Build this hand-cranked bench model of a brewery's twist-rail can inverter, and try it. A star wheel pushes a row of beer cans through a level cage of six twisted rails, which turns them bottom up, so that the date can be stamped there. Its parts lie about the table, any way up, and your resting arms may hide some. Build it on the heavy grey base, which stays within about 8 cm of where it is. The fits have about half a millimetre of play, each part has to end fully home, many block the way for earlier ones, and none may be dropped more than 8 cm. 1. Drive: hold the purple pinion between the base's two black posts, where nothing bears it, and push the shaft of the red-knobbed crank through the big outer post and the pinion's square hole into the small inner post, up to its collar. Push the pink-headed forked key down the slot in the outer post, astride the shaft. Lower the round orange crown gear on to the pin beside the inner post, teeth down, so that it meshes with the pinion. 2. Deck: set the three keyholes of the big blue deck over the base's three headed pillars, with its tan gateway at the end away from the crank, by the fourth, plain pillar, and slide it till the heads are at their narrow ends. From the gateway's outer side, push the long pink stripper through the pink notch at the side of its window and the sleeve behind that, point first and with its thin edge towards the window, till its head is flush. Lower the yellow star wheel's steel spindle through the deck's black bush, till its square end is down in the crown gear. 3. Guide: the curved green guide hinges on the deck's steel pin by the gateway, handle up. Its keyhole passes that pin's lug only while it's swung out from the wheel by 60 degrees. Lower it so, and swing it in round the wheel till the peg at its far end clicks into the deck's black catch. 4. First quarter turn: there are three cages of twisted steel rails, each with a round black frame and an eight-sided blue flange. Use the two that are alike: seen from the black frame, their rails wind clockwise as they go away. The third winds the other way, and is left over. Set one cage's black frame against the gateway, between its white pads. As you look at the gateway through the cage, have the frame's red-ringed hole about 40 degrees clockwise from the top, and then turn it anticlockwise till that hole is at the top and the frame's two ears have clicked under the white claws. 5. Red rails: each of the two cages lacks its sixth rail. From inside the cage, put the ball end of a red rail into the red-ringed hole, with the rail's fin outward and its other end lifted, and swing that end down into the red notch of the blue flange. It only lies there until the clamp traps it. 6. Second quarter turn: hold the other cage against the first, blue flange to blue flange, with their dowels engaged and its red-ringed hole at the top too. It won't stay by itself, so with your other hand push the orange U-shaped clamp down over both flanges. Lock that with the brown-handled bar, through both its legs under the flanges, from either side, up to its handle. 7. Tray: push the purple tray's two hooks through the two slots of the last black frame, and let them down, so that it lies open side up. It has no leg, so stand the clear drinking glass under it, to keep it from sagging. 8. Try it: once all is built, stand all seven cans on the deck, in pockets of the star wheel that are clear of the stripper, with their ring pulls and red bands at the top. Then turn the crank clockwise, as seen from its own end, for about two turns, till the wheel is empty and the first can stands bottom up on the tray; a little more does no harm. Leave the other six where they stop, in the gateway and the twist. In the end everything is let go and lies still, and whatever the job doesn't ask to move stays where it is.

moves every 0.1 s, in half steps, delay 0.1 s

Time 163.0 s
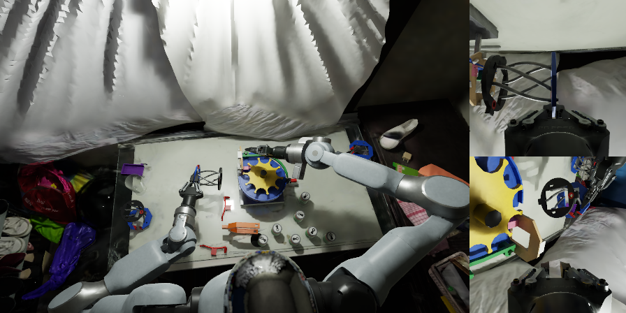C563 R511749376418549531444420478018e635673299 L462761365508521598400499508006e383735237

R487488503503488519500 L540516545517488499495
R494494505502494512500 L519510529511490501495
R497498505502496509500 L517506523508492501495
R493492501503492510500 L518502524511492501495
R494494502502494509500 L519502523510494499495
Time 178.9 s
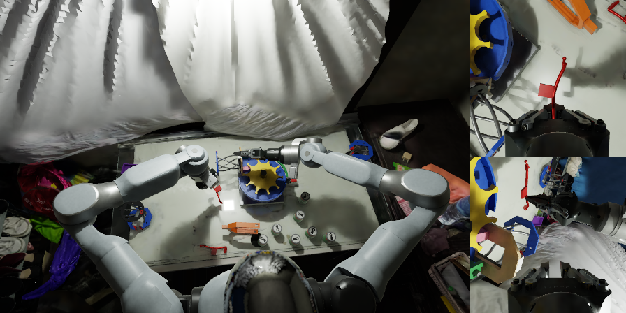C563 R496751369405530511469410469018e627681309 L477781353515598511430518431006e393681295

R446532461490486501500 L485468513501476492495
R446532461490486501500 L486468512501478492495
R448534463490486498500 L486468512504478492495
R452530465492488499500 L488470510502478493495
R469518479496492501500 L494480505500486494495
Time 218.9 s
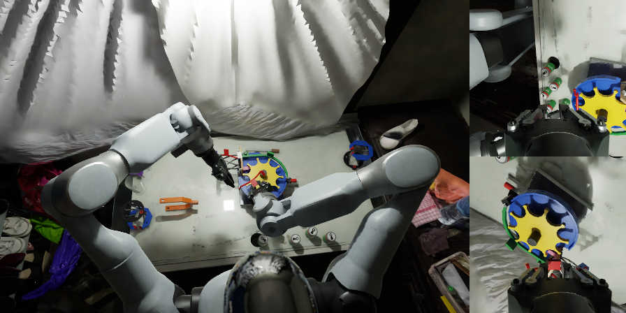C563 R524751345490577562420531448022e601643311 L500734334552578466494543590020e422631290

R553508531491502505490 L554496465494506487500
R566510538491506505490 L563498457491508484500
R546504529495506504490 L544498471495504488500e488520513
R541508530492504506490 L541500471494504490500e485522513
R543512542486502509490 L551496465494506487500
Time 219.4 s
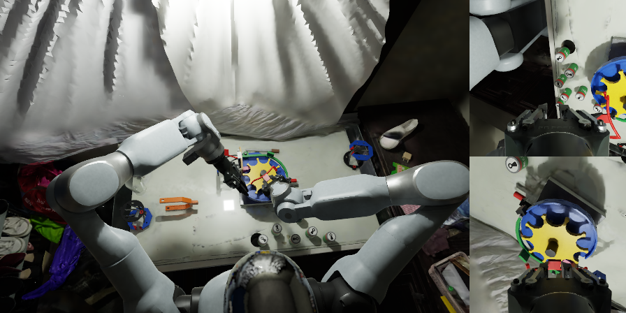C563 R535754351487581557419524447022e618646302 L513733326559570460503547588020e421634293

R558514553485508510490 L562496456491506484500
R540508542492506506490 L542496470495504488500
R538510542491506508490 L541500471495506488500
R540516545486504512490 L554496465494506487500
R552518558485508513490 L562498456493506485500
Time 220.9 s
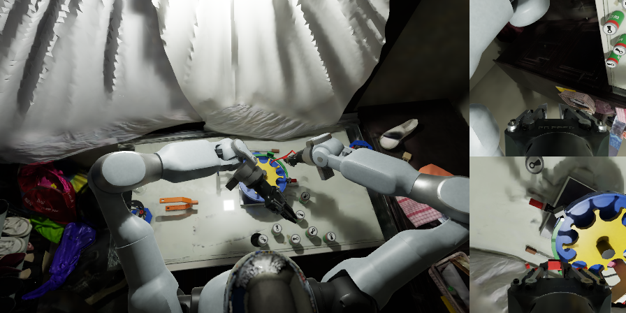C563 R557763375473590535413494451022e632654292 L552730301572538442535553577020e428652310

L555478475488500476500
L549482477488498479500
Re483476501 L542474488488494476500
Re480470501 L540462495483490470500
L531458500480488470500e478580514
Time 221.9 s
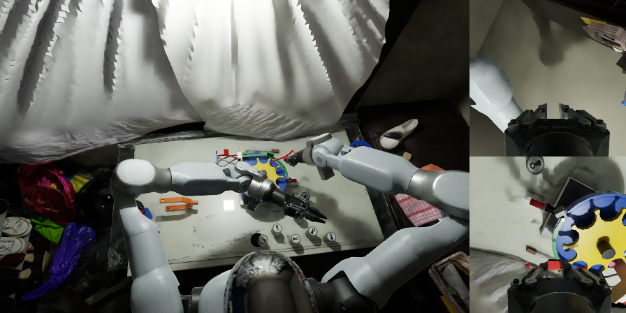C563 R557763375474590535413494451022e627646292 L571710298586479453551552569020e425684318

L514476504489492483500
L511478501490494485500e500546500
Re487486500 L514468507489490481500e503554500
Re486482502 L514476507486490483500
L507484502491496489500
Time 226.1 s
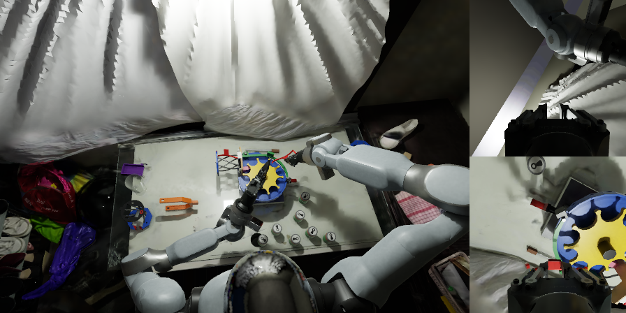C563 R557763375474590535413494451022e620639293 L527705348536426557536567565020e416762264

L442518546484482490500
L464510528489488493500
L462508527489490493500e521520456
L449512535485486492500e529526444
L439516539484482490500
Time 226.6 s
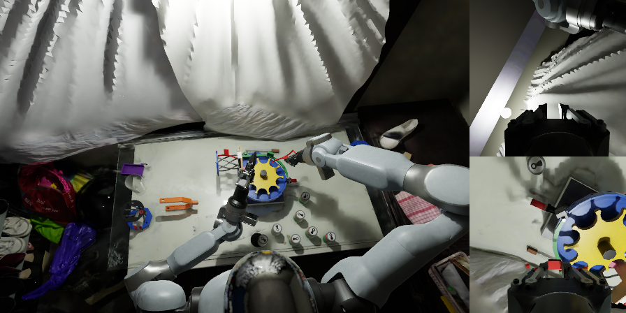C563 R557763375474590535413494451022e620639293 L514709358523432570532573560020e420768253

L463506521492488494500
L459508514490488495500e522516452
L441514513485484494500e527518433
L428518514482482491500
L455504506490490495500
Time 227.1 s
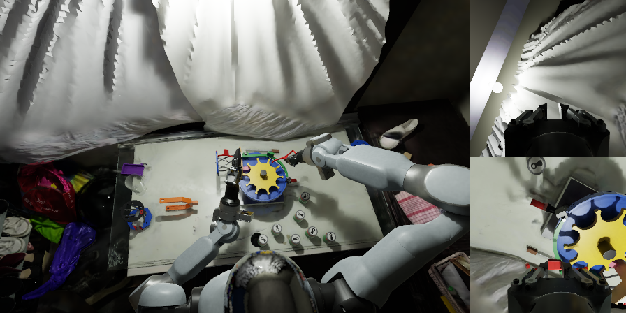C563 R557763375474590535413494451022e620639293 L502713363511439579528578556020e425771241

L459506492490490498500e519508445
L442514487487486498500e522506421
L430516483486484496500
L453504487492490499500
L456504479492490499500e520498436
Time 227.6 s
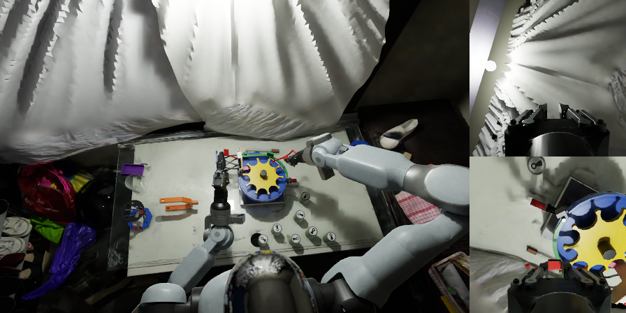C563 R557763375474590535413494451022e620639293 L487716361499448586523583550020e428771226

L444510474490486501500e531496416
L435514469486486499500
L455504478492492499500
L457502476493490501500e527490438
L444510474490486501500e539486422
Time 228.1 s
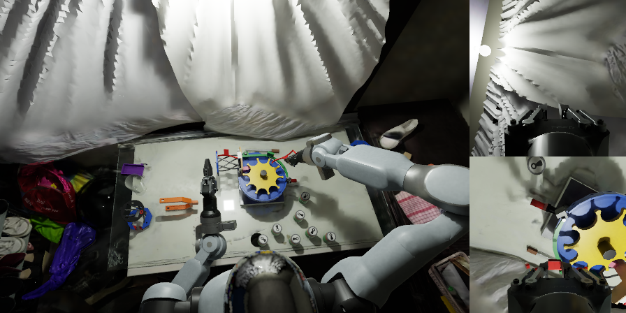C563 R557763375474590535413494451022e620639293 L475719356491456589518587545020e430769213

L433514467486486499500
L455504478492492499500
L457502476493490501500e537484445
L446512473490486501500e551478431
L433516467487484500500
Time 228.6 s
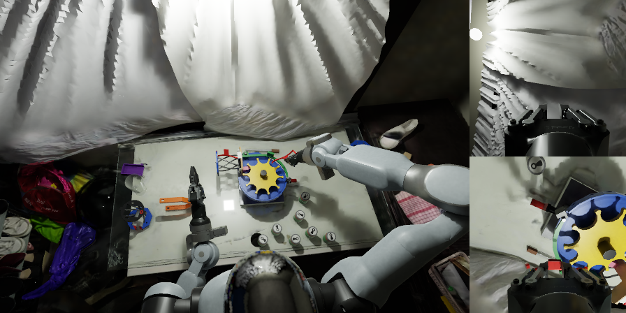C563 R557763375474590535413494451022e620639293 L461723350481464592512592538020e436765197

L456504479493492501500
L458502478493492501500e526480460
L446510473489488499500e537474451
L433514467486484499500
L456504479493490501500
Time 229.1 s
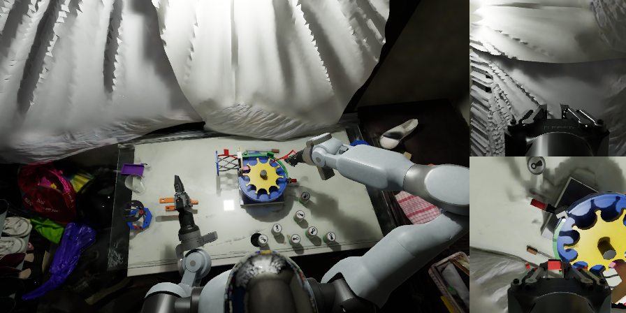C563 R557763375474590535413494451022e620639293 L445727342469475592508596528020e443758184

L458504478493490501500
L446510473488488502500e521474466
L437512469487486500500e526470462
L456506479493490501500
L459512480493490501500
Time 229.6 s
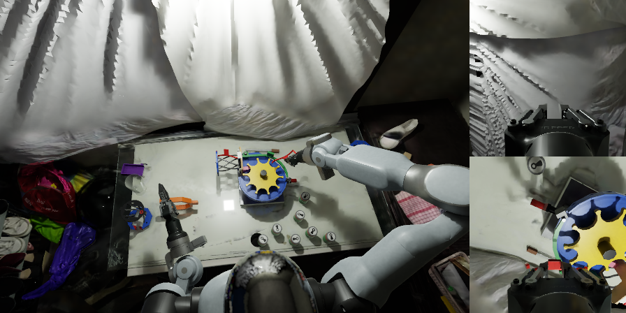C563 R557763375474590535413494451022e620639293 L433730336461482590504598521020e446752176

L447524474489488499500
L439528471489486499500
L460516481493492501500e517484483
L465526483493492501500e520488486
L456538479492490499500
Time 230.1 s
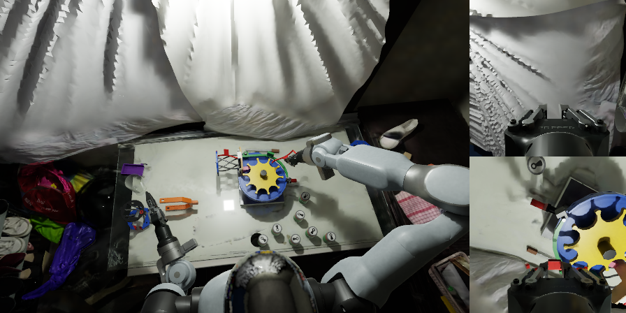C563 R557763375474590535413494451022e620639293 L421735331453489587502599514020e448748172

L451550476489488499500
L467534483493492501500
L473540486494494500500
L467554486493492501500
L462566483490492501500
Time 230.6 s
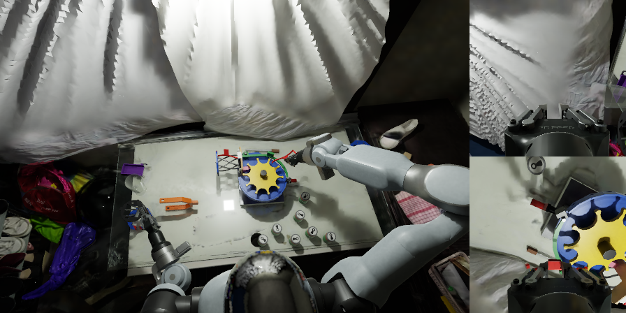C563 R557763375474590535413494451022e620639293 L411747326445495584500600507020e450745170

L474546488494494500500
L477546488494496500500
L473556486494494500500
L466568484492492499500
L478548490494494500500e491504505
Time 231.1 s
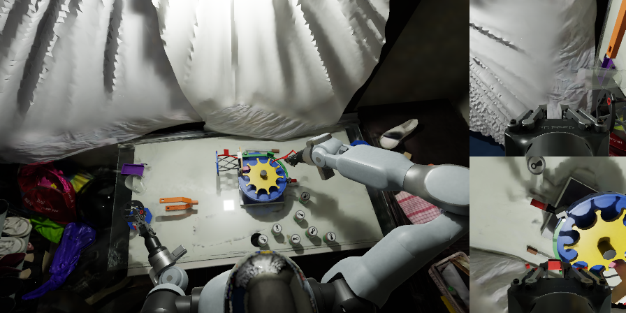C563 R557763375474590535413494451022e620639293 L404759322441499581500600502020e452745169

L478544490496494501500e488504505
L473556489494494500500
L467566486493494498500
L478546490494496500500
L482538491494496500500
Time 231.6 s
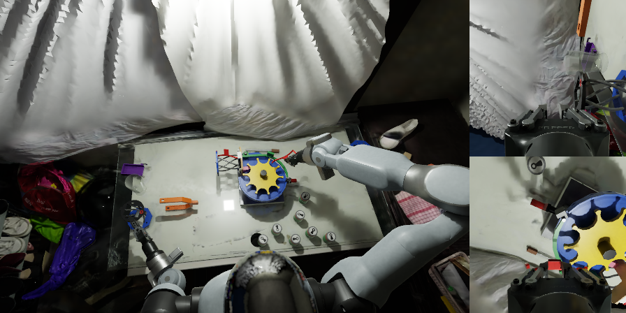C563 R557763375474590535413494451022e620639293 L396773319436503577500600496020e451746171

L482534494
L482534494497496500500
L486528493
L490520495497496500500
L492518496
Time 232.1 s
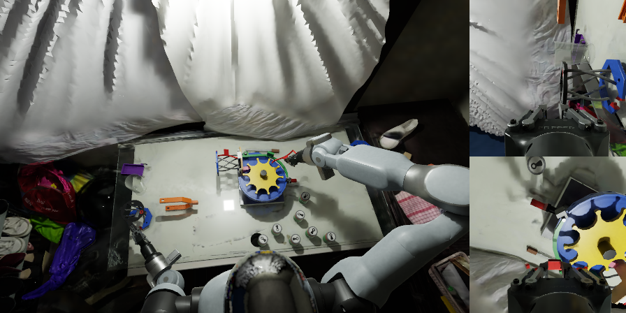C563 R557763375474590535413494451022e620639293 L392780317434505575499600493020e452748172

L494514500e490504503
L494514500e488502502
L497512500499498498500
L497512500
L497512500
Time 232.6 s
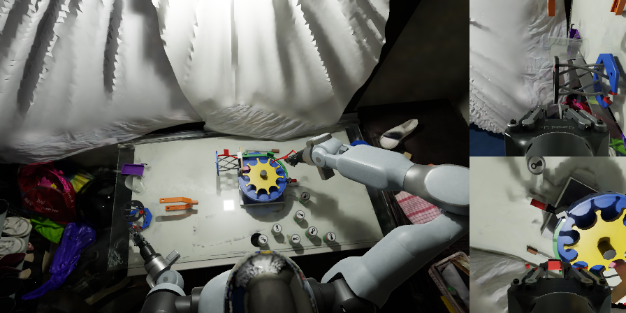C563 R557763375474590535413494451022e620639293 L390783316432506574500600492020e451748172

L497508500
hold
hold
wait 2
L489502517
L479504528
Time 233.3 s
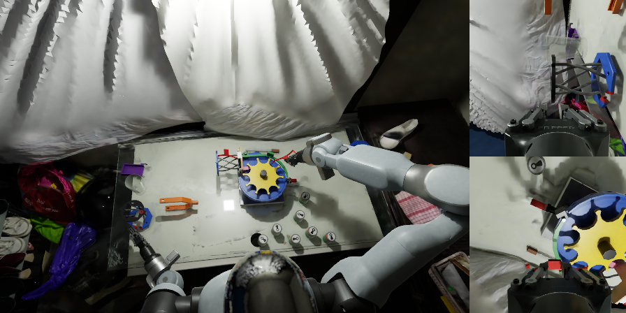C563 R557763375474590535413494451022e620639293 L389784317433506574500600492020e450749174

L479502525498502501500
L484506519
L484504516
L487502516
L489502512
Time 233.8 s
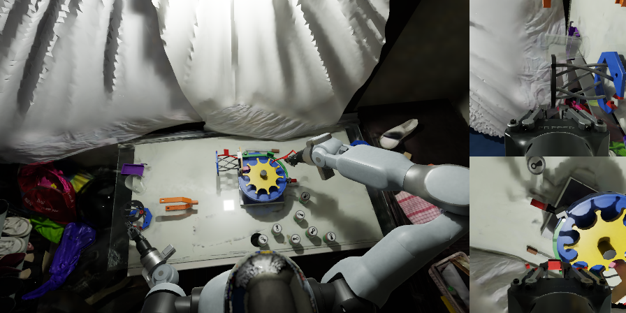C563 R557763375474590535413494451022e620639293 L385785322433506574500600492020e447753177

L491502511
L492502509
L495502507
L495502507
L494502508e506508508
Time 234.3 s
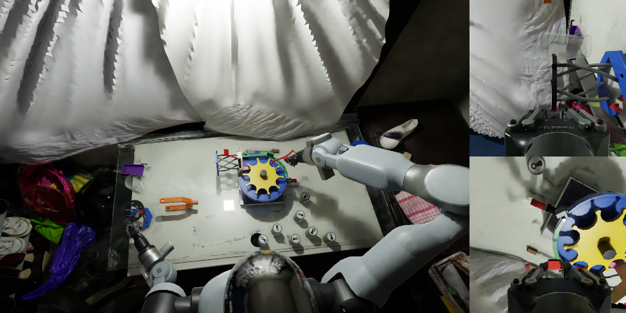C563 R557763375474590535413494451022e620639293 L383785324433506574500600492020e445754179

L495502507e508506506
hold
L500502500500500500480
L500500500500500500480
L500500500500500500488
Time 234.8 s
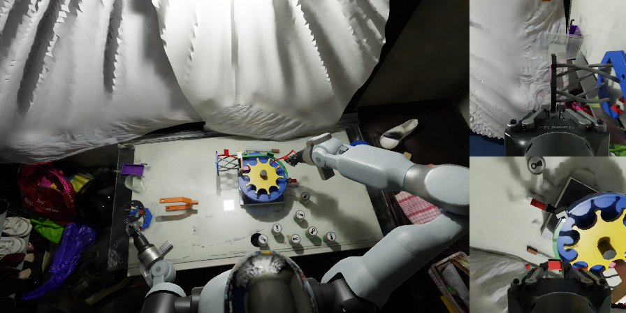C563 R557763375474590535413494451022e620639293 L383785325433506574500600492010e446755180

L500502500500500500494
L500502500500500500494
L500502500500500500494
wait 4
L500472500
L500442500502502499494
L500416506512514492494
L496408511518522485494
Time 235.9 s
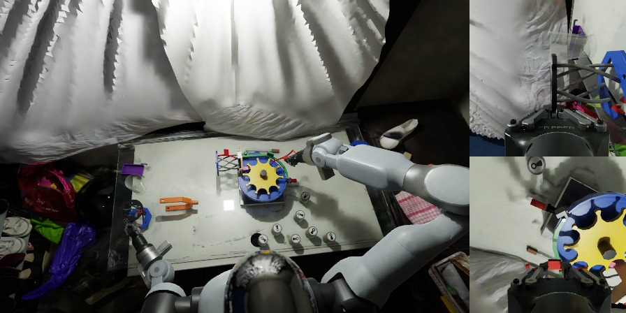C563 R557763375474590535413494451022e620639293 L383778326437508577504600494007e444752177

L494436505512514492494
L495438507514516491494
L498432510517526483494e448450473
L493414511520526483494e438442473
L499418514520526483494
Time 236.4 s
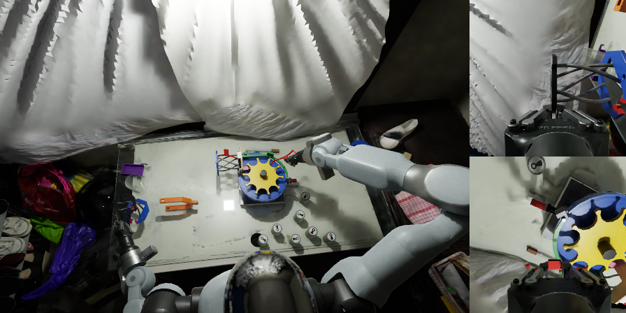C563 R557763375474590535413494451022e620639293 L381764327451505587518598504007e436743171

L510428518516526479494
L514438520513524476494
L529444528512524474494
L534454531508522472494
R475484492494508505490 L537464532505518475494
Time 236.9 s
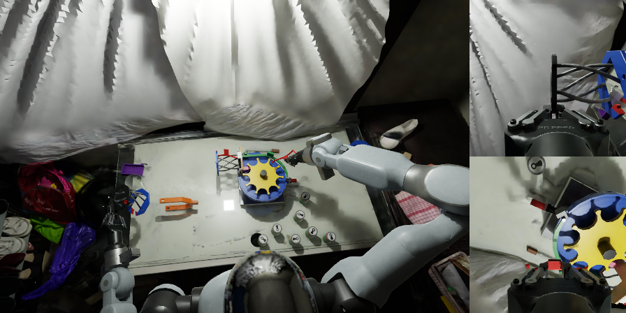C563 R557763375474590535413494451022e619638293 L386750333475504597545589509007e427737170

R450470484488518508490 L539470530502514477494
R440460488490518506490 L537474529500512479494
R442462487488516508490 L541478530498510479494
R440464485486518509490 L546486532496510477494
R444464490491518508490 L547486531496508480494
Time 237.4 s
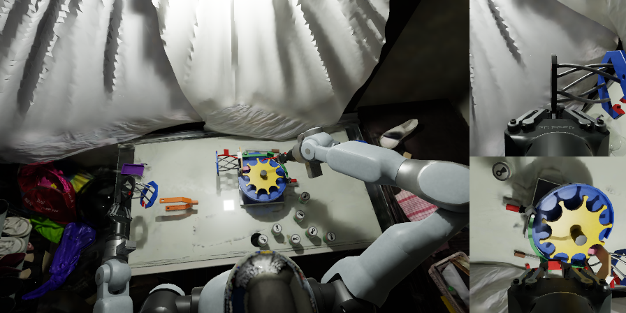C563 R545756370472592528407482467022e613634294 L394747340484510598563578502007e422738174

R442470487491518508490 L552494534492506478494
R436476483486520509490 L561498538488508476494
R444482487488516508490 L555494534489508481494
R445488491490516506490 L554500533487502482494
R440494485486520509490 L562508536485500479494
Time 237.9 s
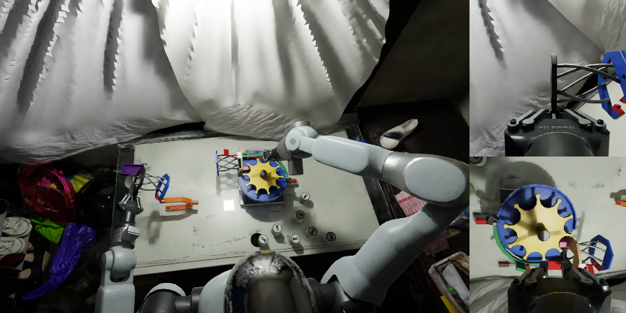C563 R530750365470592523405472487022e604629296 L405749348491523597577563492007e414742182

R445496484488516508490 L562504534487504482494
R449500486488516508490 L558508532487500485494
R443500485486518509490 L560520533481496484494
R445502484488516508490 L565514534483498486494e388446584
R443500485488518508490 L560514533483496489494e322356606
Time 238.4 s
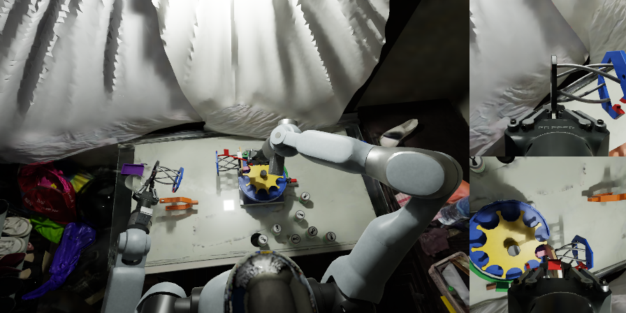C563 R514749360465592517407464507022e595628300 L419754356494539592587547486007e405747200

R440502482486518509490e485518526 L560534528476496494494e335336639
R443500482488516508490e492522528 L559540526475494492494e391378650
R442502481486518509490 L554536530475494492494e438420647
R439502483486520509490 L553532531478494492494
R442502484486518509490 L548526532481494493494
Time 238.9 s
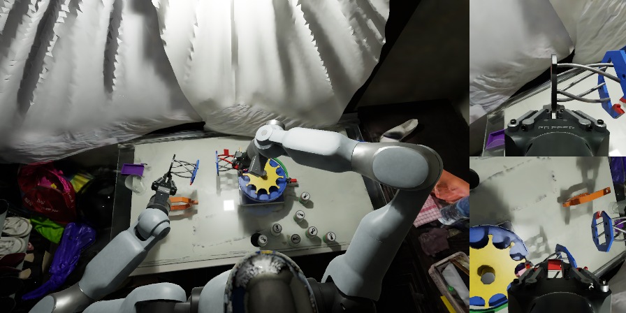C563 R497749355461591513414459530022e590632307 L435763365494559581593533483007e377720235

R443504482486516509490e492530531 L551526533481494490494
R440508482486518509490e494538536 L551528536480492488494
R441510479485518510490 L548528532479494491494e518494602
R438512479485518510490 L525512521490496498494
R439514481486520509490 L502500509
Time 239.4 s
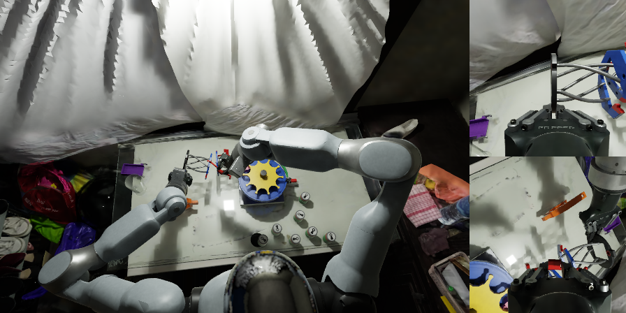C563 R484750350456589509424457548022e586637313 L446770371496572570596522484007e378719258

R445514481488516508490e490544535 Le493472504
R467508489493508504490e505540527 Le490466506
R473506489492506506490
R471506493492508506490
R472508492494508505490
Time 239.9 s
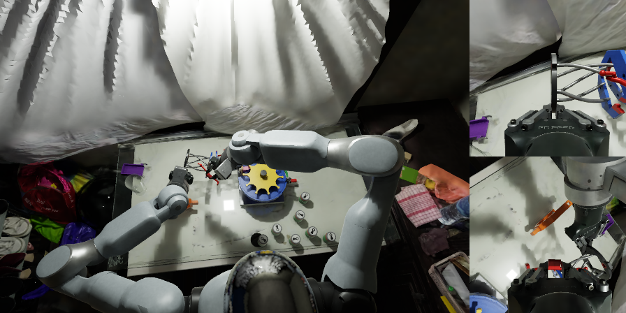C563 R473752347452587507432458560022e584644319 L446771371495572569596522484007e378715262

R475506492495508504490 Le493472504
R481504493495506504490e504532517 Le492468506
R484504493e510536518
R486504493496504501490
R486502493496504501490
